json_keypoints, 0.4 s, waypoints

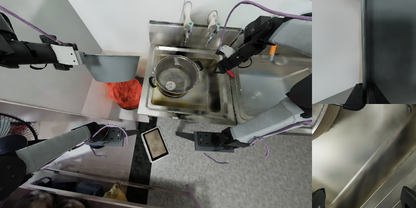R 406 -346 96, 17 7 -98, 58 -81 4, 67. L 326 346 250, 66 -33 -67, -71 0 -70, 5. Camera 43 17 542, 27 2 -96, 5 -100 -1
{"right": {"points": [385.8, -354.2, 213.5, 380.9, -310.5, 93.7, 431.4, -381.3, 97.4]}, "left": {"points": [246.4, 385.8, 330.3, 317.3, 346.2, 241.1, 334.7, 346.1, 258.4]}}

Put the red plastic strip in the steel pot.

{"right": {"points": [420.0, -472.4, 216.7, 421.1, -420.4, 100.3, 465.9, -494.3, 99.7]}, "left": {"points": [246.3, 385.8, 330.3, 318.7, 346.2, 242.6, 332.9, 346.1, 256.7]}}
